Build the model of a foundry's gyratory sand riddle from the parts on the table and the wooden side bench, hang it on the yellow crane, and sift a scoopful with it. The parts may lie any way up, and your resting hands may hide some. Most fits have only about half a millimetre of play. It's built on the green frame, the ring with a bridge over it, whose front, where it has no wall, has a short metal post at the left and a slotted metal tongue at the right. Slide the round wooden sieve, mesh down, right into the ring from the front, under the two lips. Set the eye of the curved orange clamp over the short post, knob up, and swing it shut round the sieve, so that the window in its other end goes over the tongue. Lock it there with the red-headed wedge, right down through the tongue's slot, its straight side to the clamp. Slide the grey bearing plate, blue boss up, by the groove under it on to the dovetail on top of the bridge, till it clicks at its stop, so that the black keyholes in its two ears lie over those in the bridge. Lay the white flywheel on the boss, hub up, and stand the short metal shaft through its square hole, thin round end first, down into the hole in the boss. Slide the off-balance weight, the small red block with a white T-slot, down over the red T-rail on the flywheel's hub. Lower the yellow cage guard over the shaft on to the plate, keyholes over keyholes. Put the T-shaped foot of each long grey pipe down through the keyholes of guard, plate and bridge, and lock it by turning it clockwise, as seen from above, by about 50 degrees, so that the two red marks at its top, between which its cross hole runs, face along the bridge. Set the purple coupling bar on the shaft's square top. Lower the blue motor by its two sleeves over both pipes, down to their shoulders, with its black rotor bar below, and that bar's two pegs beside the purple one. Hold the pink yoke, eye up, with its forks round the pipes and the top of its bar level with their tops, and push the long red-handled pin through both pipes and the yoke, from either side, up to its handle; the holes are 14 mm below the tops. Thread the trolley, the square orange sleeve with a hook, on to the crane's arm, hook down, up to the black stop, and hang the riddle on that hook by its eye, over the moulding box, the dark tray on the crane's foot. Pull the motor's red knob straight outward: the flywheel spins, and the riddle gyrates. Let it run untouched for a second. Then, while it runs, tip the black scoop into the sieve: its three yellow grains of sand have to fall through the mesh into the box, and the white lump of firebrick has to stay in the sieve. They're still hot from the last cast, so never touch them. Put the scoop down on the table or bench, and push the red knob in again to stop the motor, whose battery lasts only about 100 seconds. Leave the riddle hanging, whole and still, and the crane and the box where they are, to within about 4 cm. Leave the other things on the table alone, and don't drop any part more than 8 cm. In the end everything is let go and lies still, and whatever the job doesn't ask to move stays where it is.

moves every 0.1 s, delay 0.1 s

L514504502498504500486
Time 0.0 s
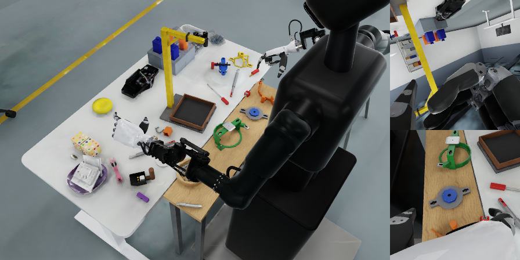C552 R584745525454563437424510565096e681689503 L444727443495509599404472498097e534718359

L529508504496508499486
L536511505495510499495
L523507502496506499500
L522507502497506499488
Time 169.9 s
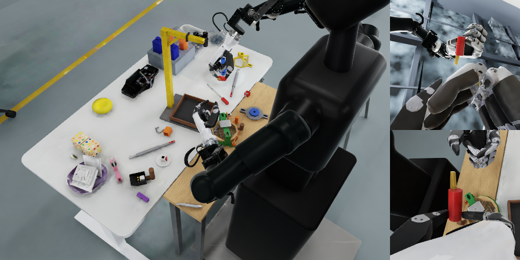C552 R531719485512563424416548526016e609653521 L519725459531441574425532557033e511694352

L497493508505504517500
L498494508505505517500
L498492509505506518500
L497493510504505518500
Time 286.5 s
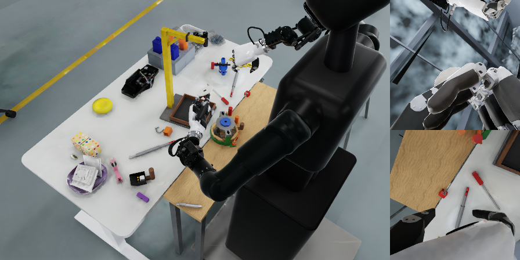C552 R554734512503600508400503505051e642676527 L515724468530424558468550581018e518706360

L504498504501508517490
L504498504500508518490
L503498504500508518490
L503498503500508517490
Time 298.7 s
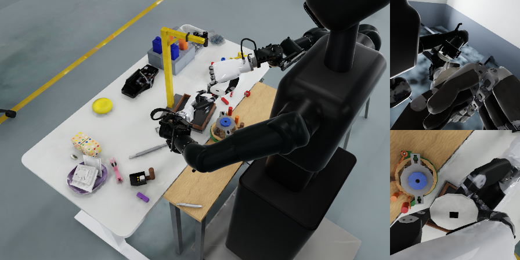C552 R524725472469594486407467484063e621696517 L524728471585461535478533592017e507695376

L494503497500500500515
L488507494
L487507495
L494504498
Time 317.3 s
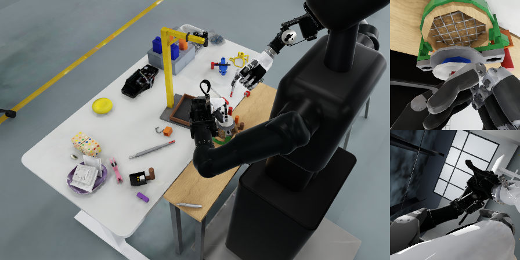C552 R543708472435473429455589508073e643672527 L536760469569572489514501599018e512702377

L501503500
hold
L500500500
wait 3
L500500500500500500515
L500500500500500500515
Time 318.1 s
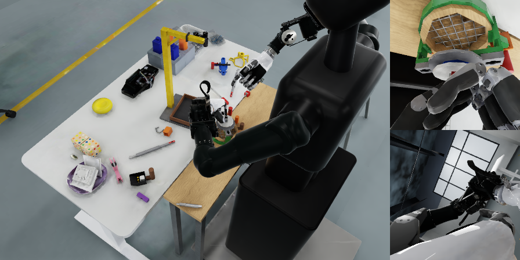C552 R543708472435473429455589508073e643672527 L536761469569572490514501599018e513703378

L500500500500500500512
hold
hold
hold
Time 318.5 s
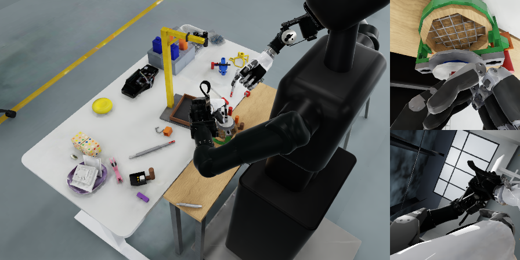C552 R543708472435473429455589508073e643672527 L536761469569572489514501599024e512703378

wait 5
L495494501
L489489502
L484486502
L484486501
L486483500501499498500
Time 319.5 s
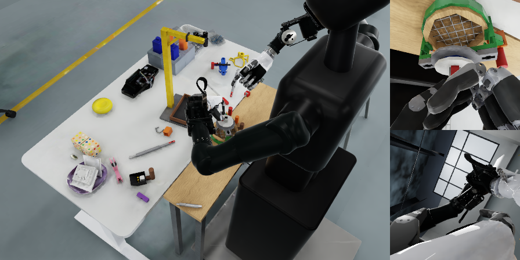C552 R543708472435473429455589508073e643672527 L533757470569571489514501599024e511701378

L488480498501498496500
L491476495502496493500
L495471493503496490500
L495476489504494487500
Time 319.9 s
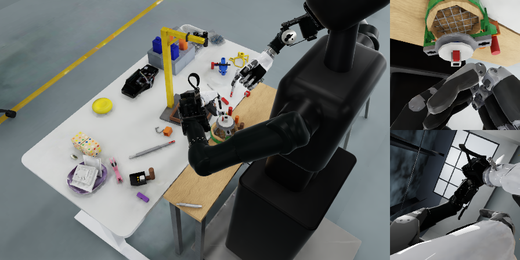C552 R543708472435473429455589508073e643672527 L529747469576565494511497599024e509698375

L494482488505492484500
L495488487505492483500e502500478
L494490487504492484500e502500479
L493493486503491484500
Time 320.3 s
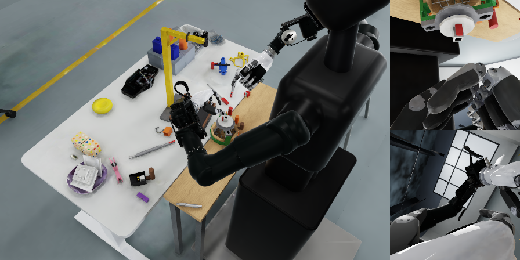C552 R543708472435473429455589508073e643672527 L528739465589546506499488599024e510699367

L494493487504491483500
L495495487504490484500
L495495488504490484500
L496496487503490484500
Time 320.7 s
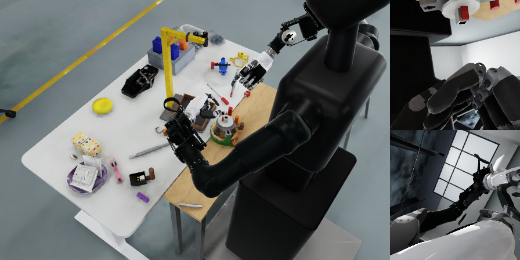C552 R543708472435473429455589508073e643672527 L527735460595522520483484597024e513701360

L495496487503490484500
L495497487503490484500
L496497487503490484500
L496498487502490484500
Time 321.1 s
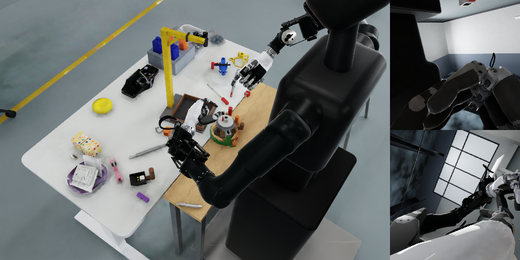C552 R543708472435473429455589508073e643672527 L525733456594498534466486593024e519705353

L497498487502490483500
L497499487502490484500
L497499488502490484500
L497499489502490484500
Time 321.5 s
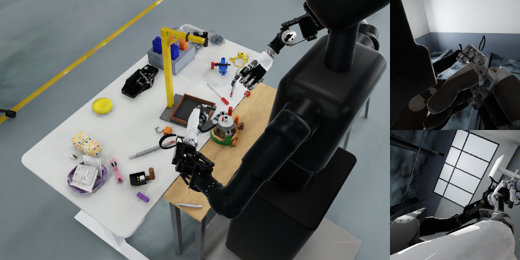C552 R543708472435473429455589508073e643672527 L524731451585474547450492586024e526707347

L498500488501489484500
L498500488501489483500
L498500488501490483500e529508488
L498500489501490484500e530508489
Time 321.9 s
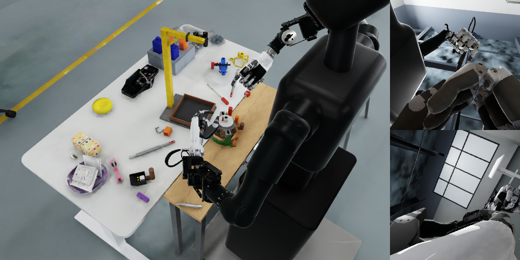C552 R543708472435473429455589508073e643672527 L522730446568454557437504578024e534709341

L498499488501489483500
L498501488501490483500
L498501488501490484500
L498501489501490484500
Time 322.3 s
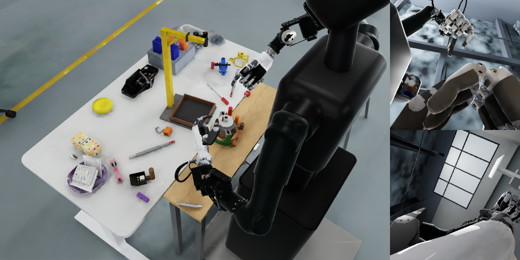C552 R543708472435473429455589508073e643672527 L521729442546439565429519568024e545711337

L499501489500490483500e530500491
L498502489500490483500e531499492
L498501488501490483500
L498502488500490483500
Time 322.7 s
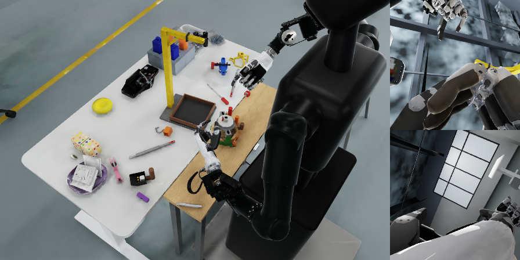C552 R543708472435473429455589508073e643672527 L520729437520430569426536558024e556710333

L498502488500490483500
L499502489501490483500
L499502489501490483500
L498503489500491483500
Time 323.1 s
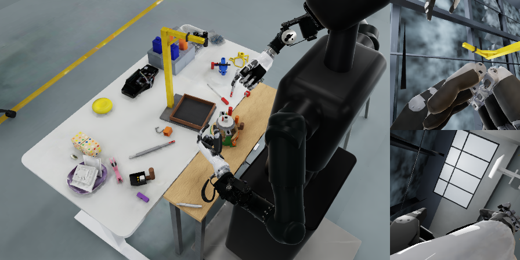C552 R543708472435473429455589508073e643672527 L518729433491427568430553548024e564707330

L498503489500491483500
L498503489501491483500
L499503489501491483500
L498503489501491483500
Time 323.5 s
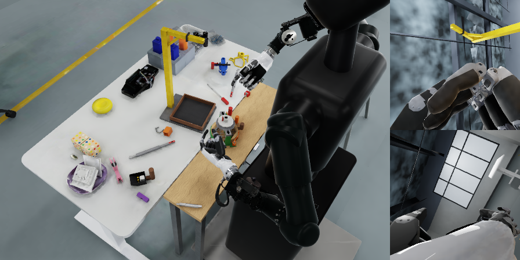C552 R543708472435473429455589508073e643672527 L517730428465432564439569540024e572704328

L498503488501491483500
L498504488501492483500
L498504489502492483500
L498504489502491483500
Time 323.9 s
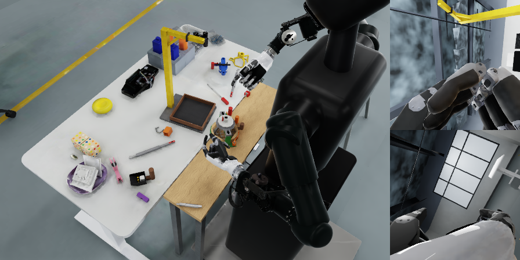C552 R543708472435473429455589508073e643672527 L515732424441443557454582534024e578700326

L498504489502491483500
L498505489502492483500
L498505489502492483500
L498505489503492483500
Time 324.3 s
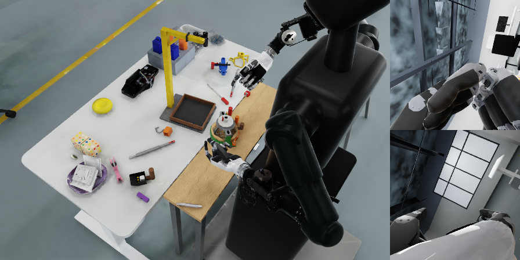C552 R543708472435473429455589508073e643672527 L514734419422458546471590533024e583697326

L498505489503491483500
L497505488503491483500
L497505489504492483500
L497506489504492484500
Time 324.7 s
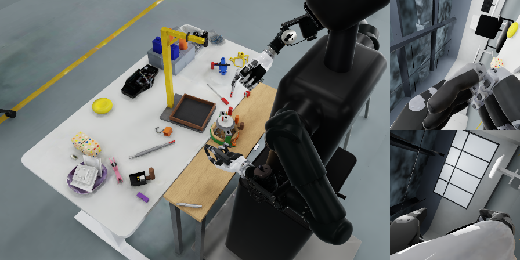C552 R543708472435473429455589508073e643672527 L513736414408478533491593535024e588694327

L497506488505492484500
L497507488505492484500
L497507488505491484500
L497507489505491484500
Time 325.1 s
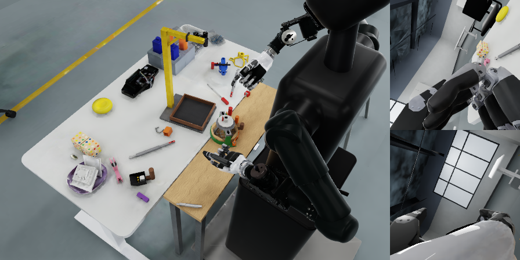C552 R543708472435473429455589508073e643672527 L511739409402500520509590542024e590693327

L496508488505491485500e494499495
L495508487506491485500e489498492
L496509488506492486500
L496509488506492486500
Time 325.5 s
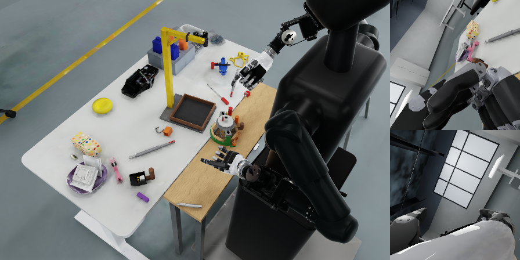C552 R543708472435473429455589508073e643672527 L510743404403522508523582553024e590693327

L496510488506491485500e492500495
L495511487507490486500e488498491
L495512487507491487500
L495514486507491487500
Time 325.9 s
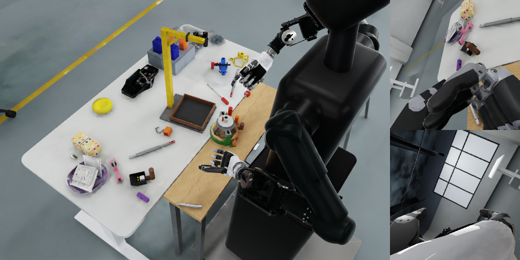C552 R543708472435473429455589508073e643672527 L509747400409542499531569565024e588693326

L495514486508490487500e489497492
L495515486508490487500e485495489
L496517486507491487500
L496517486508490488500
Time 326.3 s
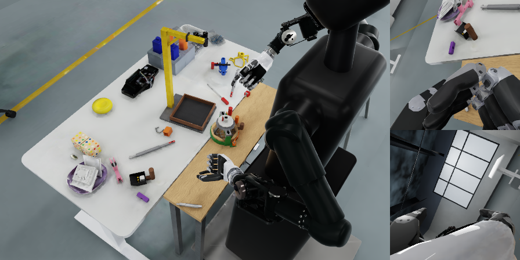C552 R543708472435473429455589508073e643672527 L507753395420560493533553578024e584692323

L496518486509489488500e488496492
L496519486510489488500e485495491
L496521486509490489500
L496525486510488490500
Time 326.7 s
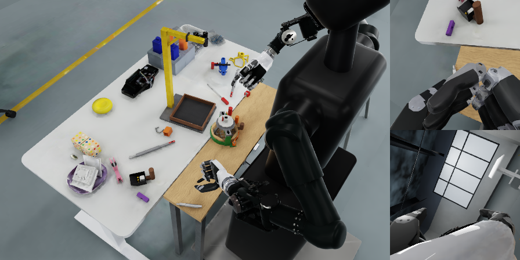C552 R543708472435473429455589508073e643672527 L505760389434574491527535590024e581692322

L496526487510488490500
L498517492506493494500e487500495
L499514496504496497500e485498493
L501517497503498497500
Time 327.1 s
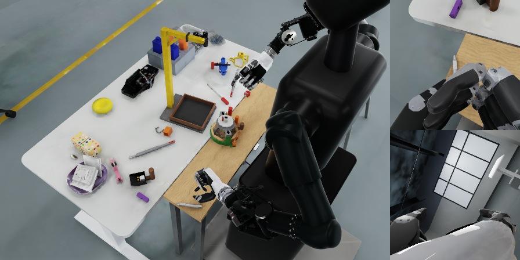C552 R543708472435473429455589508073e643672527 L504768385443582492517521596024e579694322

L500517496502497497500
L499513498502498498500
L500510499502498498500e490501498
L500509499502498498500e489499496
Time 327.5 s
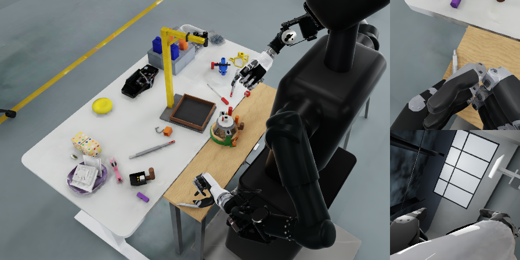C552 R543708472435473429455589508073e643672527 L504774383447584492514518598024e576696322

L500508498
L500508498501499499500
L500508499
L500507500502499499500
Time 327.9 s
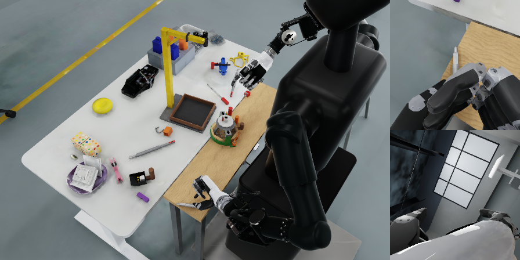C552 R543708472435473429455589508073e643672527 L504777383448585493512516598024e573696322

L500503500e492499497
Le493497496
hold
hold
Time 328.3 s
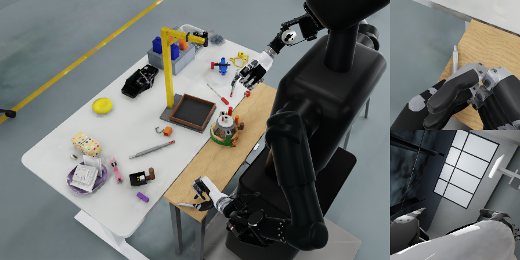C552 R543708472435473429455589508073e643672527 L504778383449586494511514598024e572696322

hold
L499503499
L497505498
L497504499500501500500
L497504499e488499497
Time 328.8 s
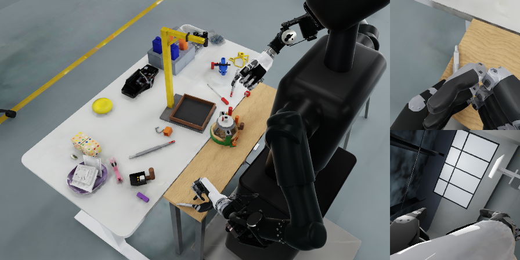C552 R543708472435473429455589508073e643672527 L503779382449586494511514598024e571697322

L496505499500502500500e486499497
L496505498
L497505499
L497506499
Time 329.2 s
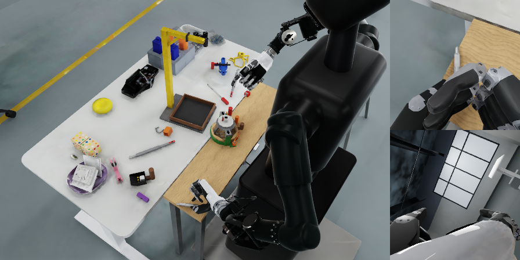C552 R543708472435473429455589508074e643672527 L501781381449586494513514598024e567697321

L497505500
L497505501e490500499
L497506501e489500499
L497505499
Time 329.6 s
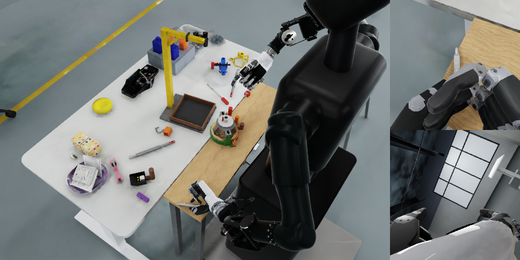C552 R543708472435473429455589508074e643672527 L500783381449586495513514598024e565698322

L499502499
hold
hold
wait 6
L500500500500500500473
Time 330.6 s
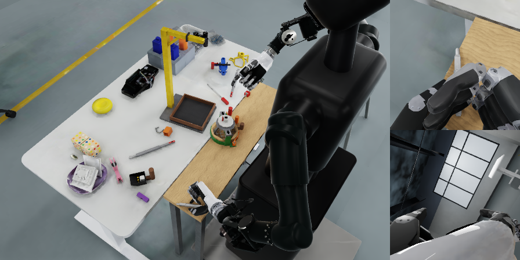C552 R543708472435473429455589508074e643672527 L500784381449586495513514598024e563698322

L500500500500500500473
L500500500500500500495
L500500500500500500495
L500500500500500500495
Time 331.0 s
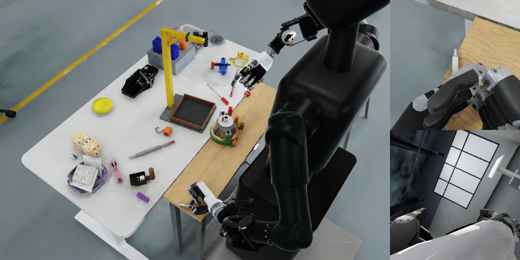C552 R543708472435473429455589508074e643672527 L500784381449586495513514598009e564698322

L500491500
L500481500
L499476500
L499475500
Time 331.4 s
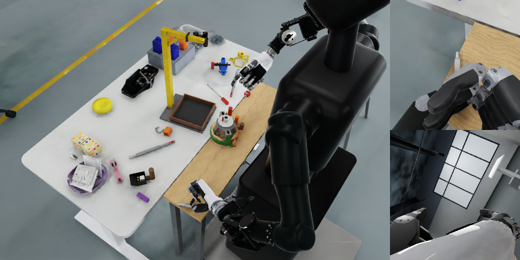C552 R543708472435473429455589508074e643672527 L500779381449586495513514598000e564695320

L500485500
L500495499
hold
hold
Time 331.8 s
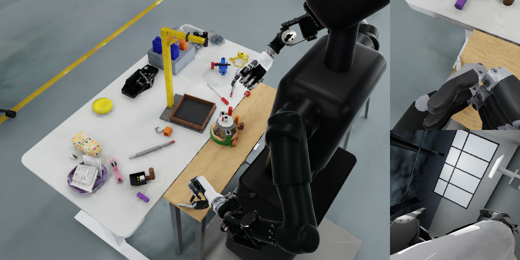C552 R543708472435473429455589508074e643672527 L500774381449586495513514598000e564691318

hold
hold
L500500500499500500528
L500500500499500500528
L500499500500500500518
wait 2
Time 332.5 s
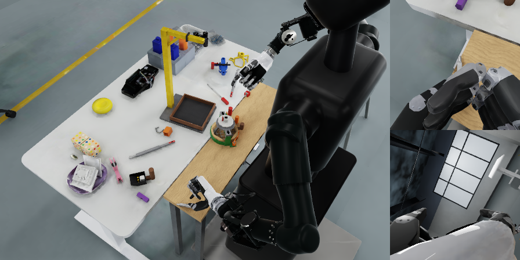C552 R543708472435473429455589508074e643672527 L500774381449586494513515598022e565691317

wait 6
L504491498
L508482496
L510479493
L511480492
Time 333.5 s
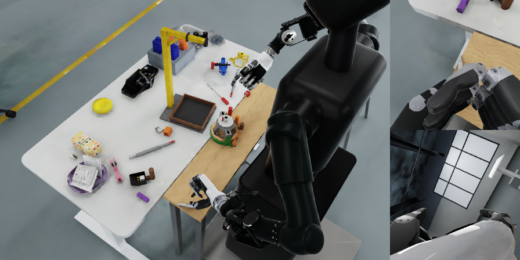C552 R543708472435473429455589508074e643672527 L501769380449586495513514598022e566687316

L507489495e510489497
L502497498e507499500
hold
hold
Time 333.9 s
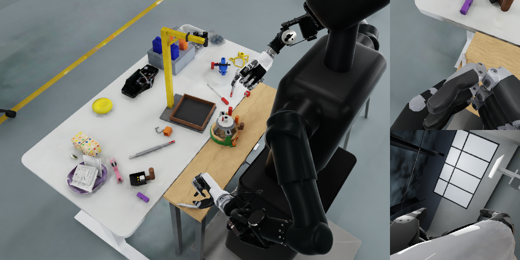C552 R543708472435473429455589508074e643672527 L503765379449586494513514598022e568683315

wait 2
L500510504498500500500
L500518507496500501500
L499515506
L499513503
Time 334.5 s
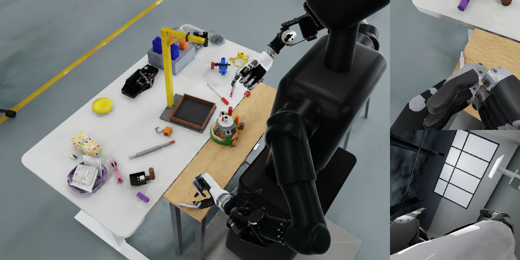C552 R543708472435473429455589508074e643672527 L504769380448585492513518598022e568687316

L499514501
L500513501
L500510502e504510506
L500508501e504509505
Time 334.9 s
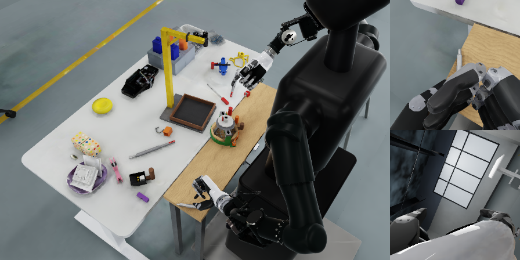C552 R543708472435473429455589508074e643672527 L504774381448585491513518597022e568691318

L499508500499500500500
L499508500
L499508501
L499506501
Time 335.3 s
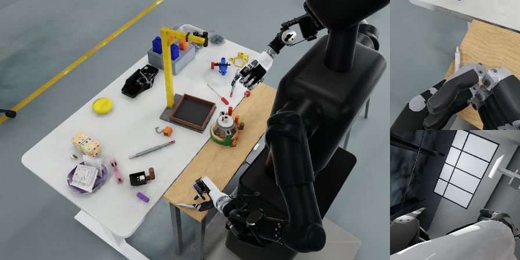C552 R543708472435473429455589508074e643672527 L504777381448585491514519597023e569693319

L500503501
hold
hold
hold
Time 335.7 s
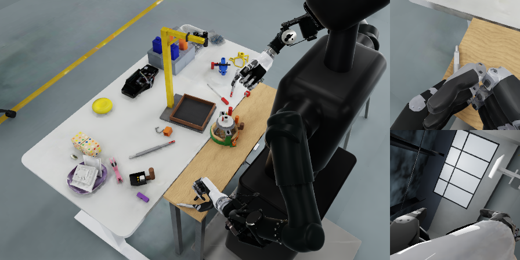C552 R543708472435473429455589508074e643672527 L504779381448585491513519597023e569694320

L498502499
L496504499
L496504499
L496504499
L496505499
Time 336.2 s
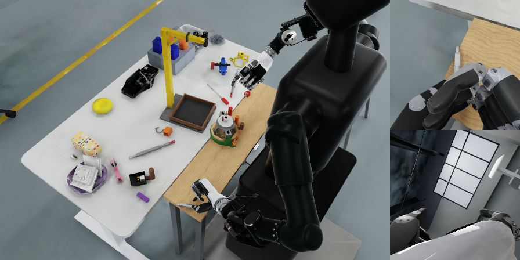C552 R543708472435473429455589508074e643672527 L502780381448585491513519597023e568695320

L497504500
L497504500
L496506500e491501500
L497505499e491500499
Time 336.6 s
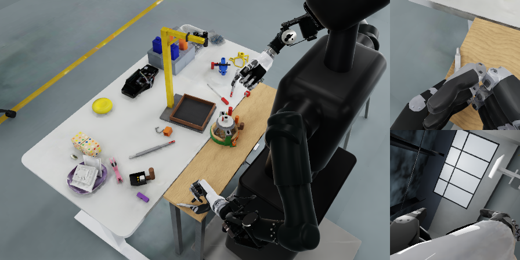C552 R543708472435473429455589508074e643672527 L501782381448585491513519597023e567697321

L496504498
L496505498
L496504499
L498502500
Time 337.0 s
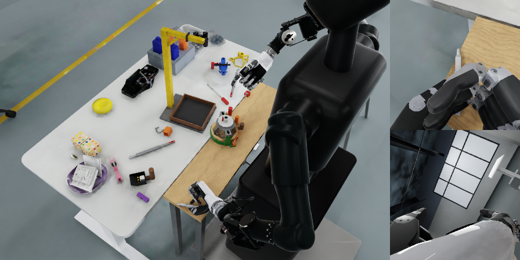C552 R543708472435473429455589508074e643672527 L500784380448585491513519597023e564697321

hold
hold
hold
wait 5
L500500500500501500475
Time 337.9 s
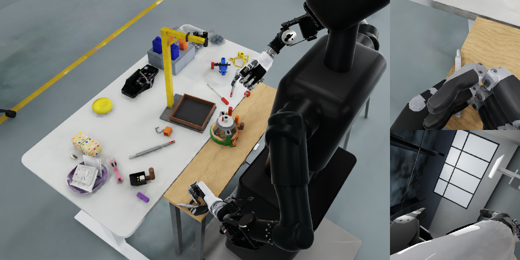C552 R543708472435473429455589508074e643672527 L499784381448585491513519597023e564698321

L500500500500501500475
L500500500499500500494
L501502498
L501502498
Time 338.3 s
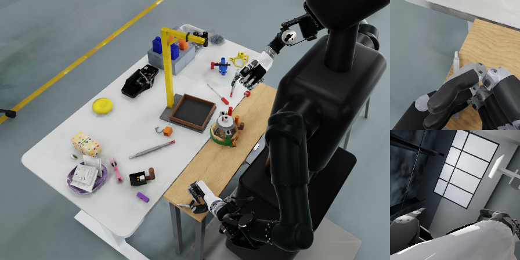C552 R543708472435473429455589508074e643672527 L499784381448585491514519597000e564698321

L501502498
L501492498
L501482498
L499474500
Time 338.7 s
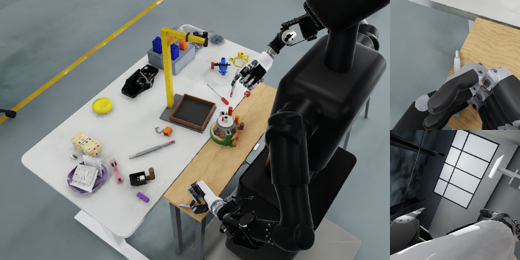C552 R543708472435473429455589508074e643672527 L500782381448585490514520597000e564696321

L499473500
L500484500
L500494501
hold
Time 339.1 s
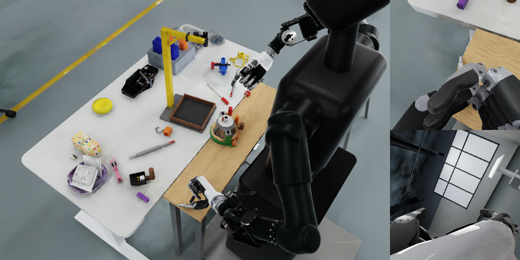C552 R543708472435473429455589508074e643672527 L500774380448585490514520597000e565691317

L499498501
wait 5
L500500500500500500528
L500500500500500500528
L500500500500500500516
